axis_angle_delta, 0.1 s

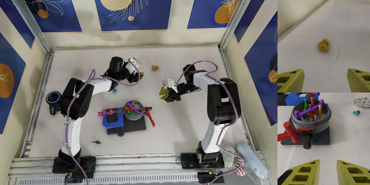R 309 -127 112, -7 87 -48, 100 9 2, 19. L 489 -18 106, 53 -74 -41, -84 -53 -13, 53. Camera -175 -7 977, 51 0 -86, -3 -100 -1

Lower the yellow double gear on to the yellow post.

right position: -1.1 0.2 -0.4; rotation: 0.79 0.43 0.44 4.7; gripper: 1.8
left position: 2.6 -2.2 -2.3; rotation: -0.01 -0.07 -1.00 7.5; gripper: 5.7
